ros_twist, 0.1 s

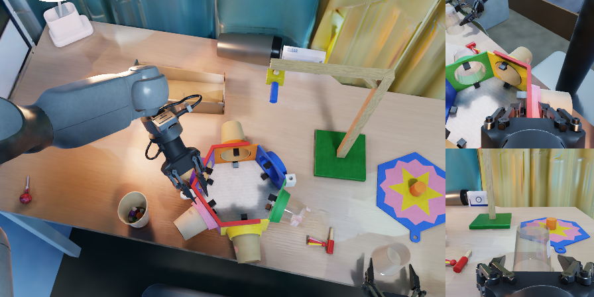R 369 -360 38, 95 2 -30, 2 -100 1, 89. L 428 97 101, -47 -48 -74, -72 69 0, 32. Camera 120 -13 1089, 40 7 -91, 18 -98 0

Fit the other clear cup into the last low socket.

right_twist: {linear: {x: 0.025, y: -0.003, z: 0.004}, angular: {x: 0.02, y: -0.05, z: -0.06}}
right_gripper: {position: 0.049}
left_twist: {linear: {x: 0.000, y: 0.000, z: 0.000}, angular: {x: -0.02, y: 0.01, z: -0.02}}
left_gripper: {position: 0.000}
